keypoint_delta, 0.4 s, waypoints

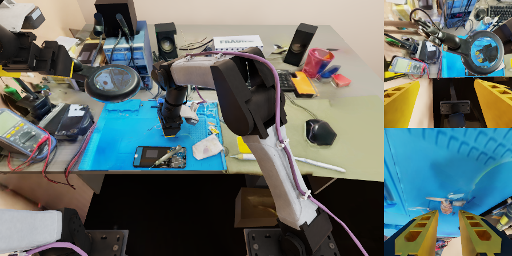R -90 543 422, -27 96 -11, 34 -1 -94, 30. L -308 244 339, -1 89 46, 100 1 -1, 93. Camera 560, 0 78 62, 100 0 0

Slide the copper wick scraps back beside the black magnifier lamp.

R502503504499499504503499496 L500500500505500500496500500
